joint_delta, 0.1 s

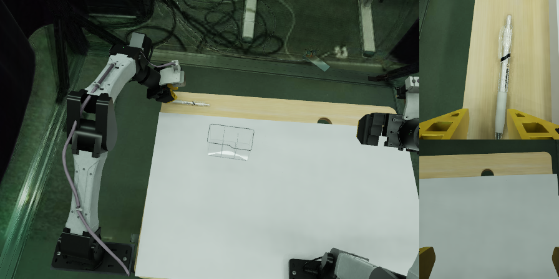R joints -13 76 98 -83 -5 -10, 275 -358 323, 50 -2 -87, -2 -100 1, 94. L joints -6 148 127 -57 36 77, 523 156 27, 10 -60 -79, -100 -8 -6, 29. Camera -50 4 923, 42 2 -91, 8 -100 1

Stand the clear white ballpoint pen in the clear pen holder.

L501528493502499491499
